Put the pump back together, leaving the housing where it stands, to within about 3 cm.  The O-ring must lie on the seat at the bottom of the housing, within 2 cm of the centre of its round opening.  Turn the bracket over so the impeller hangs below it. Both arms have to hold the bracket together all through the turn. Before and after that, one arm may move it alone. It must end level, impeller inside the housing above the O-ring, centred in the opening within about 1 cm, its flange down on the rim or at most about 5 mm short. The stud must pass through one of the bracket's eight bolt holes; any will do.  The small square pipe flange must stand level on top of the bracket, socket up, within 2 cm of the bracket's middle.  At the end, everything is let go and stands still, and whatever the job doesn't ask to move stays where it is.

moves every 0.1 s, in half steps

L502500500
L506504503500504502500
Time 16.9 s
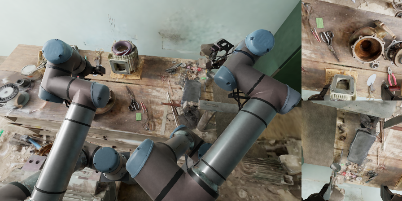C559 R581651385501587548400502498088 L426655383500589546400500499088

L511508506499510504500
L520514510500518508500
L530520516500528510500
L539526520499536514500
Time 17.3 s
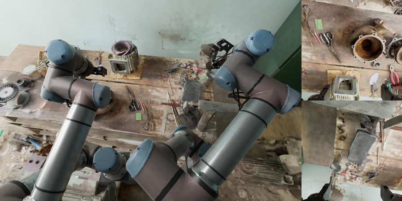C559 R581651385501587548400502498088 L429656384500589546400498505088

L548534524501544516500
L558540526500552520500
L568546527502560523500
L576550527501566525500
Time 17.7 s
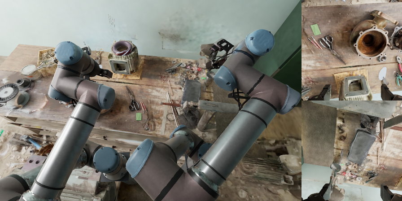C559 R581651385501587548400502498088 L435661387503589546404490526088

L586556527503574529500
L593560524504580531500
L602566522504586533500
L606570519506590534500
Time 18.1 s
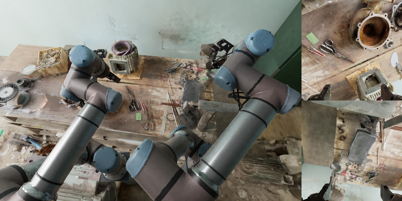C559 R581651385501587548400502498088 L446668390507589546419478555088

L611574513505594536500
L617578508507600538500
L622580503509604538500
L625584496510608541500
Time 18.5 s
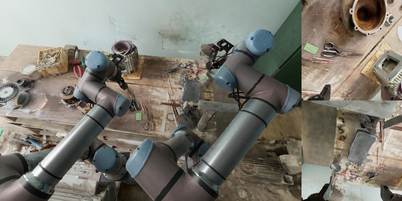C559 R581651385501587548400502498088 L460677391512589544452466581088

L626586490512610541500
L626588482514612541500
L625588473516614542500
L625590467517616540500
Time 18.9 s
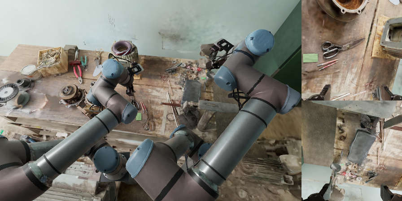C559 R581651385501587548400502498088 L475687390517589542500457590088

L622590459519616540500
L619590452519618540500
L615590445521618541500
L609588440523618541500
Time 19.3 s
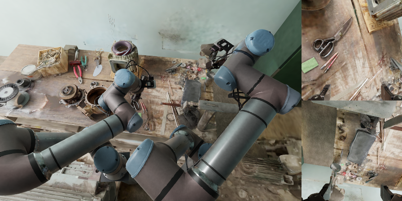C559 R581651385501587548400502498088 L490698384522589539549455574088

L604588435523616539500
L599586432525614538500
L591582428526612536500
L584580427526610536500
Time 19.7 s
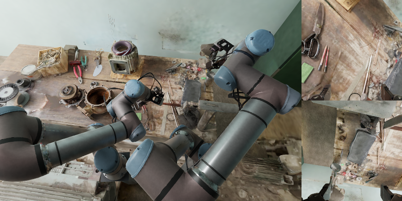C559 R581651385501587548400502498088 L502708376526589537584460537088

L578576423526608534500
L570574424526606532500
L564570423525602529500
L557566426525598527500
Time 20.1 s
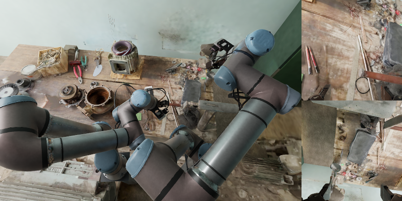C559 R581651385501587548400502498088 L511717367530589534595471493088

L551562426525594527500
L544558429524588525500
L537554434524584523500
L533548437522578521500
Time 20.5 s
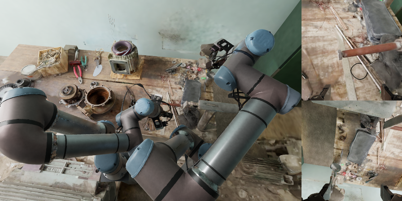C559 R581651385501587548400502498088 L517724358533589531588483455088

L528544442521572518500
L522540447519564516500
L519534455518556514500
L514530460514548511500
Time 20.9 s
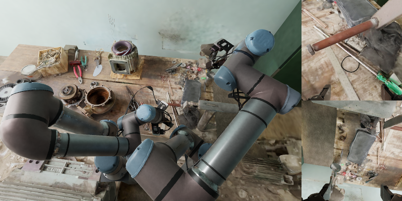C559 R581651385501587548400502498088 L520729352535589529573494432088

L510524467513540509500
L509518473511532508500
L506514481507522505500
L504508489506514503500
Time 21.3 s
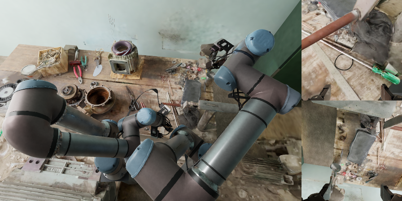C559 R581651385501587548400502498088 L521732348536589528562499422088

L501506494502508502500
hold
hold
hold
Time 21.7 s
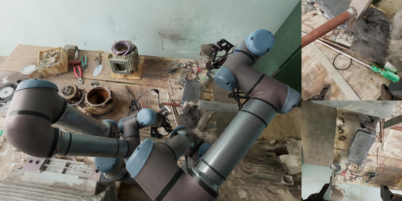C559 R581651385501587548400502498088 L521732348536589527560500420088

hold
hold
hold
L507506507502502498481
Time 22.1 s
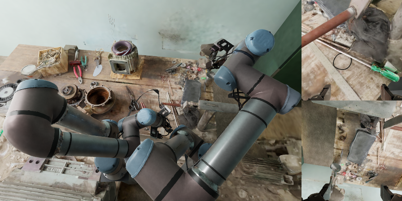C559 R581651385501587548400502498088 L521732348536589527560500420088

L514514513503504496481
L519522520503504494481
L522528523503506494490
L517524520503504496500
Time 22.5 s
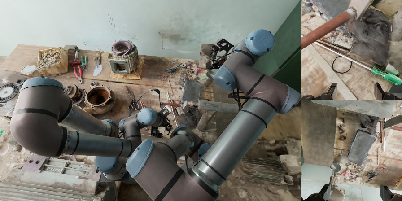C559 R581651385501587548400502498088 L523734350538588527559500419069

L519526520503504496481
L519526520503506496481
L522530523503506494481
L524532525505506495490
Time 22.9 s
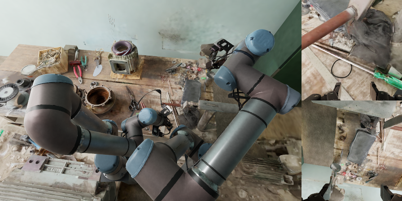C559 R581651385501587548400502498088 L525737352540587527557500418052

L519526520503504496495
L519526520503504496480
L518526522503506496480
L520526522503506494480
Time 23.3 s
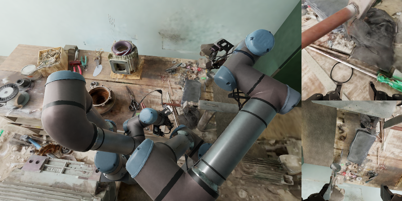C559 R581651385501587548400502498088 L527741355542586528555500417042

L522526523503506494490
L521522520503506494495
L519522518503504496488
L517520516503504496488
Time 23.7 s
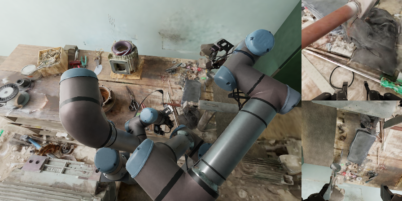C559 R581651385501587548400502498088 L530744357544585528553500415030

L517520516503502496488
L516520513
L514518513502502498500
L512516511
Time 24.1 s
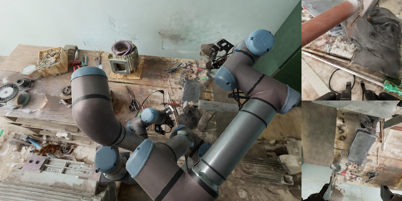C559 R581651385501587548400502498088 L531746359546584528552500415018

L512514511502502498500
L511512508
L509512508
L509512506
